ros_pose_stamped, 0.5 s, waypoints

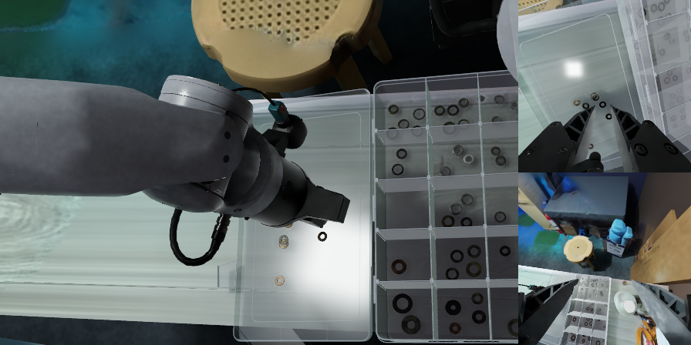R 454 -191 297, 54 11 -83, 15 -99 -4, 82. L 342 26 32, 0 -16 -99, -25 -96 16, 22. Camera 152 -187 866, 27 31 -91, 9 -95 -29
right_pose: {position: {x: 0.4535, y: -0.1909, z: 0.2966}, orientation: {x: -0.955, y: -0.065, z: -0.288, w: 0.039}}
right_gripper: {position: 0.0819}
left_pose: {position: {x: 0.3422, y: 0.0257, z: 0.0316}, orientation: {x: 0.989, y: -0.126, z: 0.011, w: 0.080}}
left_gripper: {position: 0.0218}

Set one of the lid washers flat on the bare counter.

left_pose: {position: {x: 0.3441, y: 0.0253, z: 0.0288}, orientation: {x: 0.989, y: -0.126, z: 0.012, w: 0.079}}
left_gripper: {position: 0.0216}
